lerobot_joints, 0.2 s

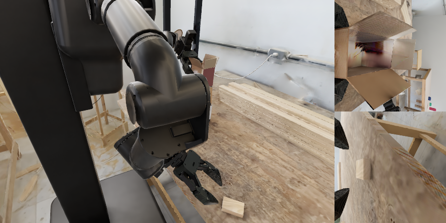R joints -5 -70 92 -109 115 67 80, 199 -482 50, 55 -61 -57, 74 67 0, 67. L joints -27 34 -30 -102 21 25 -68, 420 -4 245, -7 -93 -37, -100 6 5, 64. Camera -114 -754 576, 37 78 -51, 90 -43 0
{"right_j1.pos": -4.6, "right_j2.pos": -70.3, "right_j3.pos": 91.8, "right_j4.pos": -108.6, "right_j5.pos": 115.3, "right_j6.pos": 67.4, "right_j7.pos": 80.4, "right_grip.pos": 71, "left_j1.pos": -26.8, "left_j2.pos": 34.4, "left_j3.pos": -29.7, "left_j4.pos": -102.1, "left_j5.pos": 21.4, "left_j6.pos": 25.2, "left_j7.pos": -68.1, "left_grip.pos": 68}

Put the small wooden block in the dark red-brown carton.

{"right_j1.pos": -4.5, "right_j2.pos": -70.2, "right_j3.pos": 91.8, "right_j4.pos": -108.7, "right_j5.pos": 115.4, "right_j6.pos": 67.3, "right_j7.pos": 80.6, "right_grip.pos": 70, "left_j1.pos": -26.8, "left_j2.pos": 34.4, "left_j3.pos": -29.7, "left_j4.pos": -102.1, "left_j5.pos": 21.4, "left_j6.pos": 25.2, "left_j7.pos": -68.1, "left_grip.pos": 61}
